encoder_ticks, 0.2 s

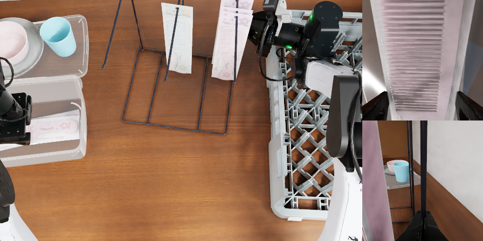R joints -4 136 85 50 -73 -3, 543 -125 172, 35 94 0, 93 -35 3, 4. L joints 18 119 85 -57 -1 -76, 360 369 40, -3 -1 -100, 100 6 -3, 60. Camera 32 25 892, 36 -2 -93, -5 -100 0
2003,3592,3012,2614,1215,2013,4,2258,3406,3015,1400,2037,1188,60

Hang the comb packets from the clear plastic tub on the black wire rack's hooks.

2003,3592,3012,2614,1215,2013,0,2256,3389,3116,1302,2041,1185,19
